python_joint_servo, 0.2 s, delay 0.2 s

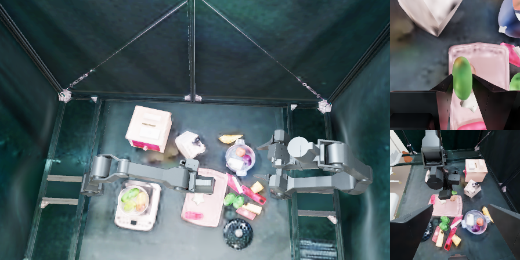R joints 2 42 86 -83 2 2, 23 -239 345, 12 76 -64, 99 -17 -1, 86. L joints -13 112 87 -55 -19 -79, 25 -28 73, 31 -17 -94, -24 -97 10, 22. Camera -272 -47 1349, 37 1 -93, 2 -100 -1
right.servo_j([0.033, 0.727, 1.493, -1.455, 0.034, 0.043])
right.gripper.move(0.086)
left.servo_j([-0.219, 1.962, 1.512, -0.961, -0.325, -1.387])
left.gripper.move(0.022)

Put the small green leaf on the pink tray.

left.servo_j([-0.280, 2.294, 1.931, -1.069, -0.325, -1.452])
left.gripper.move(0.012)
